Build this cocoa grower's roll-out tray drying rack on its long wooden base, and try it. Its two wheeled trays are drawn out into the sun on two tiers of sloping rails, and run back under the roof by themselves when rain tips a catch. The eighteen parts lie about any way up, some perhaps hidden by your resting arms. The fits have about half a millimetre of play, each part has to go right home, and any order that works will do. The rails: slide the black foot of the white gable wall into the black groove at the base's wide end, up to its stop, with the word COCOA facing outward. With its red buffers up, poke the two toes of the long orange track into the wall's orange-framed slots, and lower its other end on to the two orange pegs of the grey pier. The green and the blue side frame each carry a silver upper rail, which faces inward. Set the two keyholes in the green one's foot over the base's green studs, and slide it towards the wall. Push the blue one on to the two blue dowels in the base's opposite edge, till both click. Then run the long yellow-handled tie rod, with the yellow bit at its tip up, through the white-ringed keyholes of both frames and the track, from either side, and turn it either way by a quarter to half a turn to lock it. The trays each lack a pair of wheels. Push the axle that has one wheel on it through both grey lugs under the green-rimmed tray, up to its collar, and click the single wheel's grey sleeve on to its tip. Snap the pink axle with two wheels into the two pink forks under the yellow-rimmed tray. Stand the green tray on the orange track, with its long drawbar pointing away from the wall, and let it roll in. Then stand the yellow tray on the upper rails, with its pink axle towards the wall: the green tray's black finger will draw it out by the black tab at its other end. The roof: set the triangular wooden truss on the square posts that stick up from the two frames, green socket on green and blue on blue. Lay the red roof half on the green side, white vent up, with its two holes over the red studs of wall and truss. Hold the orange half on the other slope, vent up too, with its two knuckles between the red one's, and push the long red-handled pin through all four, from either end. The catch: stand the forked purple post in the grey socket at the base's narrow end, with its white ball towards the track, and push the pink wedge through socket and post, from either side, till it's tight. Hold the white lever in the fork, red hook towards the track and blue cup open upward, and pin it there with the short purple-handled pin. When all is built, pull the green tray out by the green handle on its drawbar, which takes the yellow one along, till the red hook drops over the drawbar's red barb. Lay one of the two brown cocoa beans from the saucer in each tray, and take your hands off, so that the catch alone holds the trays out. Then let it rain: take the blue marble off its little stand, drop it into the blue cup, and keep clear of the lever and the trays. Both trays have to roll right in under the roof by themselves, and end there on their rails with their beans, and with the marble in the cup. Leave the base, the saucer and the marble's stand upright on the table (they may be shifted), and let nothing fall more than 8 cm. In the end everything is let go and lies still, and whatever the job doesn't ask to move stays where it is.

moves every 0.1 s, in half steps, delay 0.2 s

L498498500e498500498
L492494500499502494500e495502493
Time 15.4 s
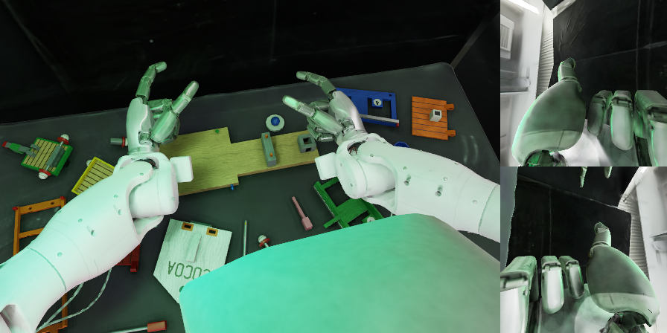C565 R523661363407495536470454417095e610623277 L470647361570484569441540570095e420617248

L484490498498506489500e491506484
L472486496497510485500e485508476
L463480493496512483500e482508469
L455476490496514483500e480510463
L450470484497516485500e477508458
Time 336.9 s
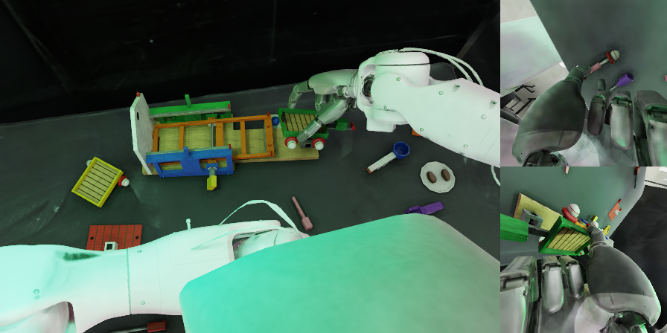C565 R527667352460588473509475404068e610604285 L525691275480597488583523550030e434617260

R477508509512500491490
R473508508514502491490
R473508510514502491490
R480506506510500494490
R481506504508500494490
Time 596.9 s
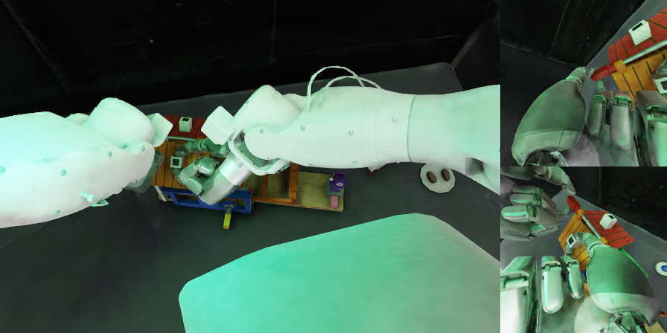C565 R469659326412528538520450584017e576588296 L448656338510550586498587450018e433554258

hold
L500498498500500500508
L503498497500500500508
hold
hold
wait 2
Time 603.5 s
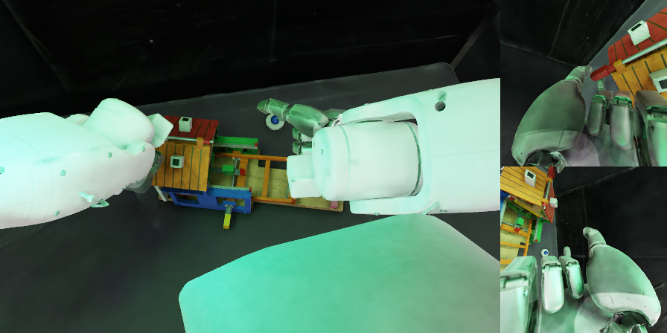C565 R511627330420540545447418479049e592544276 L449655338510550586498587450023e433553258

R499492520511496498500e503506503
R500490525513494497500e503506505
R502488529515494497500e503506505
R503486533517492496500e505508505
R502486535519492496500e505510507
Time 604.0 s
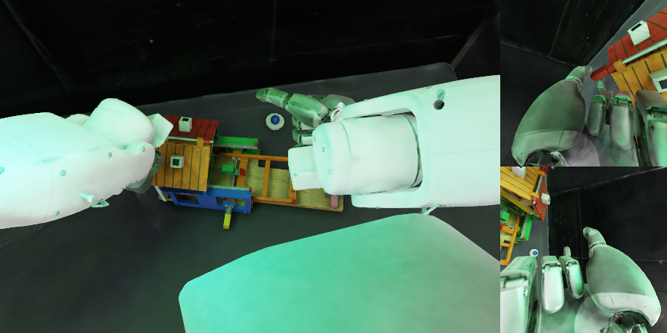C565 R511624335419537545447422468049e593545277 L449655338510550586498587450023e433553258

R504486538520492494500e505510507
R503482540522490493500e505512507
R505482540524490493500e506512508
R505484540527488492500e506514508
R505482540529488490500e506514508
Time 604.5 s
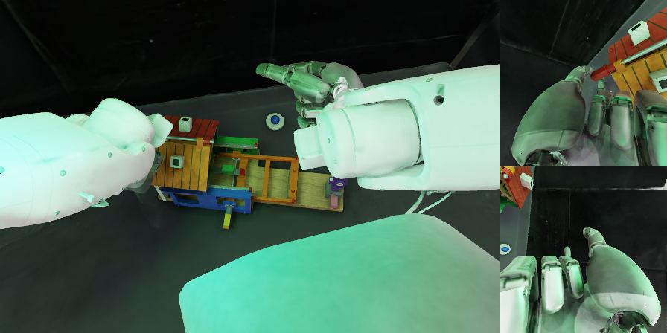C565 R511619345417532545447433449049e594548279 L449655338510550586498587450023e433553258

R508482539529488490500e506514508
R509484539529486488500e508516508
R508486537530486486500e508518508
R508488535530486484500e508518508
R511490533533484483500e508518508
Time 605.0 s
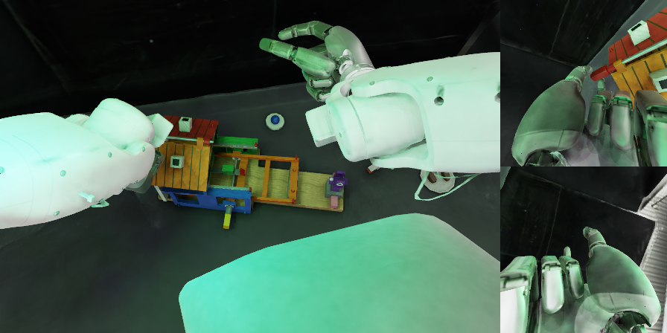C565 R512614356414529542449455427049e595552281 L449655338510550586498587450023e433553258

R512494529533484481500e508518508
R513498525532484479500e508518508
R514502522532484477500e508520508
R514508520532482477500e508520508
R515514516533482475500e508522508
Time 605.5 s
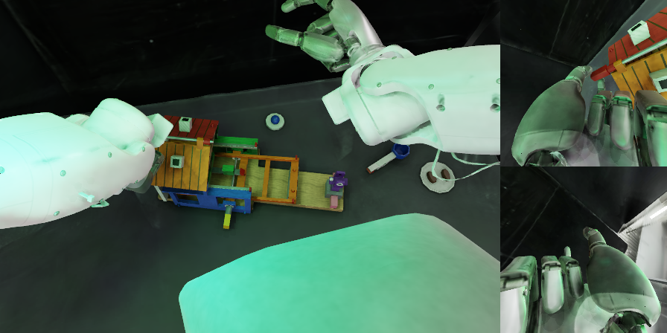C565 R515612363413532538457489410049e597556283 L449655338510550586498587450023e433553258

R516520512531480472500e509522506
R518526510529480472500e509520506
R521532507530480470500e509522506
R522538503528480467500e509522506
R525544500526478467500e509522504
